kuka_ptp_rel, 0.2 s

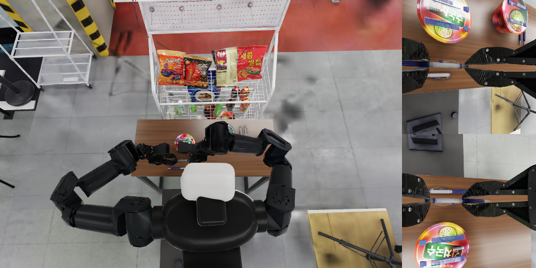R joints -60 -22 68 -119 -62 90 1, 307 68 121, 2 38 -92, 100 -6 0, 5. L joints -38 73 -63 -125 27 28 -44, 313 152 100, -2 -59 -80, -100 3 0, 8. Camera -11 23 1354, 35 -1 -94, -6 -100 -1

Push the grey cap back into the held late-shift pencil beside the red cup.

R: PTP_REL {A1 0.07, A2 0.00, A3 -0.03, A4 -0.05, A5 -0.11, A6 0.03, A7 -0.17}
R: GRIP(0.0)
L: GRIP(0.0)
